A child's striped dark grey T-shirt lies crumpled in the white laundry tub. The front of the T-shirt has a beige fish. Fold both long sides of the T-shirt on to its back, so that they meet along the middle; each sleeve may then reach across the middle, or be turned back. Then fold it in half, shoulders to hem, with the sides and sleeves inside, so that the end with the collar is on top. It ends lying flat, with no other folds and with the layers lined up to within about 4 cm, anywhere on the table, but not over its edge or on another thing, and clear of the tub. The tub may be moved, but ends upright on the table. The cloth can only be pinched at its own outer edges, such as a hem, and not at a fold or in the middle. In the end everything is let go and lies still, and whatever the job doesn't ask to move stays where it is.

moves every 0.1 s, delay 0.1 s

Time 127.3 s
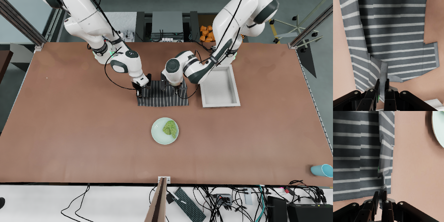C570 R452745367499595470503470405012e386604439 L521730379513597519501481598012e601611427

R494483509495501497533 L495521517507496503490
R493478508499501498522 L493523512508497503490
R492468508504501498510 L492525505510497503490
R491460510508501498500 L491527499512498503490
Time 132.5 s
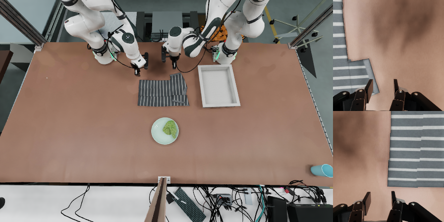C570 R445745417498600501503501400040e379596467 L516746437501600507500493600040e602601450

R507503506499502498500 L509498497492499501500
R507502504499502498500 L509497495493499501500
R507502503498502498500 L509497494493499501500
R507502503498502498500 L509497494493499501500
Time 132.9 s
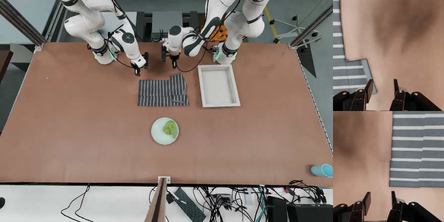C570 R445745418499600502503502400040e380596467 L516746438501600506500494600040e602601451

R507502503498502498500 L509497494493499501500
R505502503 L509497495494499501500
R503502502 L507496496496499501500
L505497497
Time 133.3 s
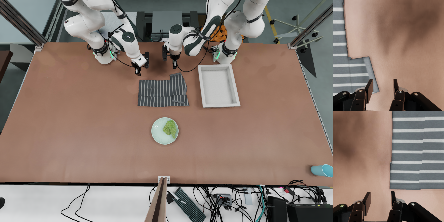C570 R447745419500600500502500400040e380596467 L517746437501600502499498600040e603601452

L502498498
R499501498
R499501498 L498502501
L498502501
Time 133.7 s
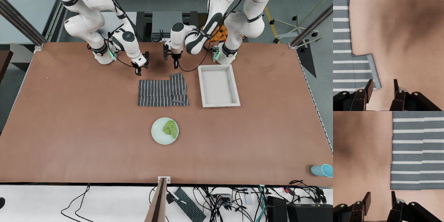C570 R447745419501600500501500400040e380596467 L519745436500600499499501600040e604600455

L498503501
L498503501
L498503501
L498503501
L497502502
L497502502
L497502502
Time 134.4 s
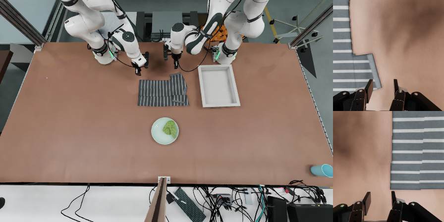C570 R447745419500600500501500400040e380596467 L519745436500600499499501600040e604600455

L497502501
L497501501
L497500500
L498499500
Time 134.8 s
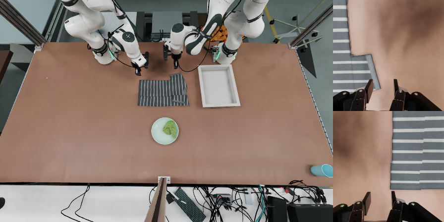C570 R447746419500600500501500400040e380596467 L518745437500600500498500600040e604600454

hold
hold
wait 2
R506508494500501500500 L499509493500494500500
R510518488500503500500 L497518485500487500500
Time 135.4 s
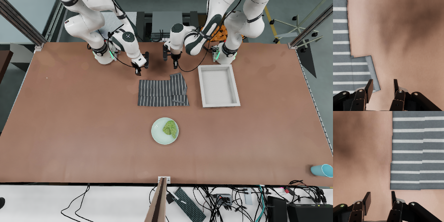C570 R447746419500600500501500400040e380596466 L518745437500600501498499600040e603600453

R515527483501504500500 L494527479500481500500
R517532481503505500500 L492532478500479500500
R515527484504504500500 L491528485501484500500
R512527489504503500500 L492527493501490500500
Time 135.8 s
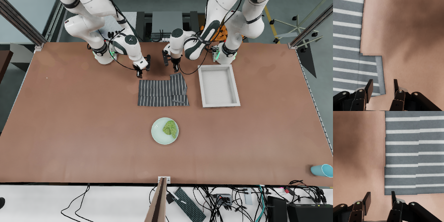C570 R449751415500600498499498400040e384598458 L518751431500600500482500598040e600603448

R508523493502502499500 L493523498500495500500
R505518497 L495518500
R503515499 L496515501
R503512499 L496512500
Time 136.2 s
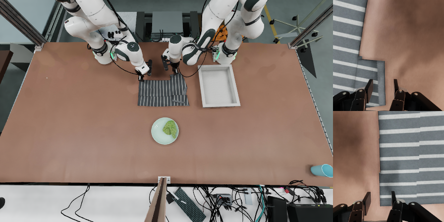C570 R451759413500600500497500400040e388602447 L517758430501600501476499597040e595607442

R504508499 L497509499
R505507499 L497508498
R505506500 L497508498
R504506500 L497508499
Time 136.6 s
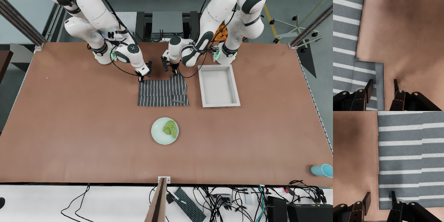C570 R451762413500600500497500400040e390603444 L516761430501600501476499597040e593608440

R504506500 L497508499
R504507500 L497509499
R504508500 L497511499
R504508500501500500460 L497511500500499502461
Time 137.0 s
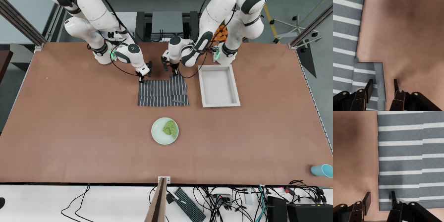C570 R451762413500600499497499400040e390603444 L516762430501600500476500597040e593609440

R504508500502500500460 L497510500500499502461
R504508500502500500460 L498510500501499502463
R502509506503500500476 L498510507502500501479e495506492
R501508506502500500481e504504493 L498511505502500501486
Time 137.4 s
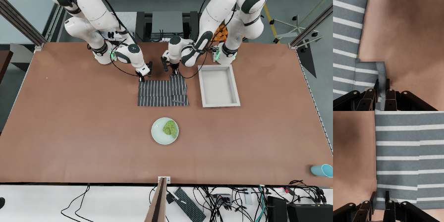C570 R451762412500600498497498400018e390603444 L516761429501600499476502597013e593608441

R500508504502501500484 L500511503502499501488
R500508503502501500486 L500511503502499501488
R500508503502501500487 L500511503502499501489
R500508503502500500487 L500511503
R500508503 L500511503
R500508504 L500510503
R500508504 L500510503
R500508504 L500511503
R500508504 L500511503
R500508504 L500511503
R500508504 L500510503
R500508504 L500510503
R500508504 L500511503
R500508504 L500511503
R500508504 L500511503
R500508504 L501511503
R500508504 L501511503
R500508504 L501511503
R500508504 L501511503
R500508504 L501510503
R500508504 L501510504
R498495501 L502490497502503500490
R497481497 L504469491502506500490
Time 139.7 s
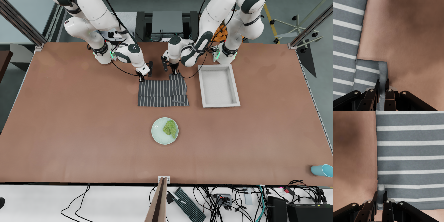C570 R452762412500600498497498400013e390603444 L516761429500600499476501597012e593608441

R495469494 L505449484502510500490
R493457490 L508432477500511500490
R492454486 L511431470498511500490
R491455484 L514437468497511500490
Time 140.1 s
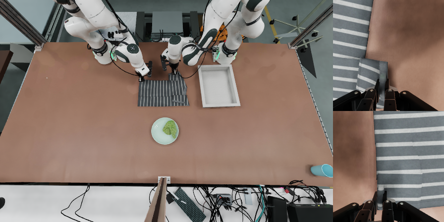C570 R452757411501600501496501400012e388602446 L514751425499600503483497599012e598605442

R491462486 L515450471497509499490
R492469486 L513461469498508499490
R493474485 L511467467500508499490
R494477483 L508470465501508499490
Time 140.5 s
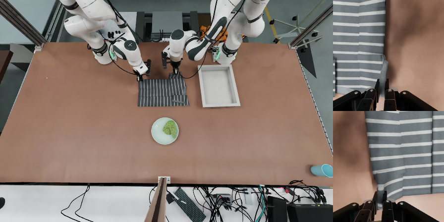C570 R450748405501600498497498400012e384599454 L516737414499600499492501600012e605600450

R495478482504500501490 L507472461500507499490
R495479480506500500490 L507473458498507499490
R496479481507499500490 L506475460498506499490
R497482481512499499490 L506482457494505499490
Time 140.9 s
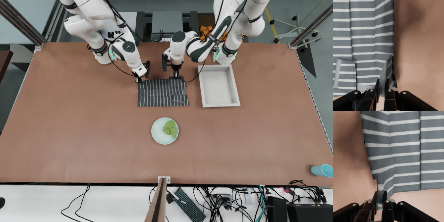C570 R449744399500600500496500400012e382598454 L517730402499600499499501600012e607600449

R498485482516499499490 L506488453491504498490
R501489483519499499490 L506494454490503498490
R504495483522499498490 L503504455490502499490
R508500484524499497490 L500512456490500500490
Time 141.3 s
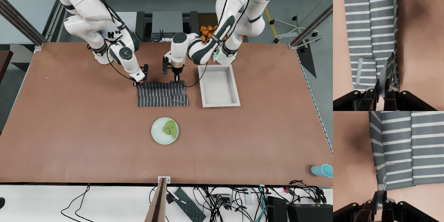C570 R446740393498599511496510401012e382599451 L518726390499600491503509600012e608600447

R510504486524499496490 L497520461490499500490
R511505488522499496490 L496525466491499500490
R512503493518500496533 L494525475493499501490
R513500497514499496533 L493523482494500501490
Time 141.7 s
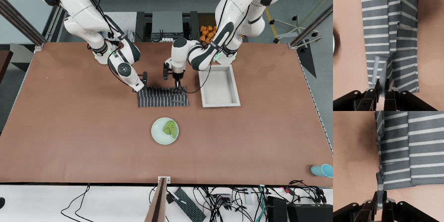C570 R445742387498596528495528404012e383603439 L519731378500598481503519598012e606603441

R512491501508499495533 L494520489493500501490
R511483503504499495522 L495517493492500501490
R507470503498499496510 L496516500490499501490
R505461503494499496500 L497516507489499501490
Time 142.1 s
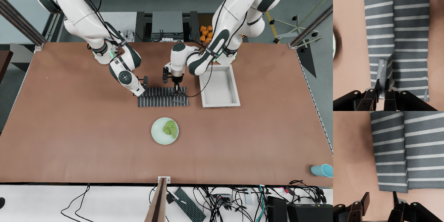C570 R446743384498594533495533406045e384606434 L518738375500597475504525597012e603605437

R502451502487499497500 L499516517486499501490
R499445504482499498500 L501516525484500502490
R496450508481499498500 L502512528485500502490
R493458511482499500500 L502507528487500502490
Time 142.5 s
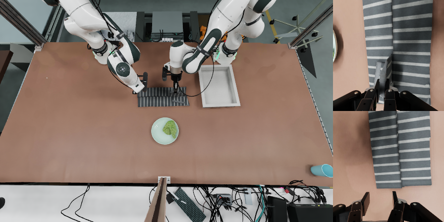C570 R448733381501598522496522403045e382602442 L517744379500592462504538592012e600607437

R491473512488499500500 L503501518492500502528
R492485510493500501500 L505496507495499501528
R494494508497500500500 L507493499496499501528
R496498505 L508492495497499501516
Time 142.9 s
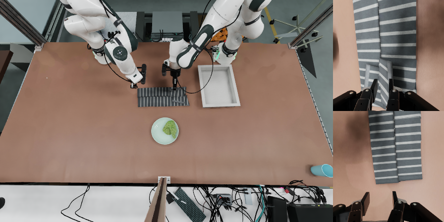C570 R447725382501599510497510401045e380598454 L516747385499590456504544590030e597607440

R498498505 L508492496497499501500
R498497504 L507492498
R499497504 L506492500
R499496504 L505493501
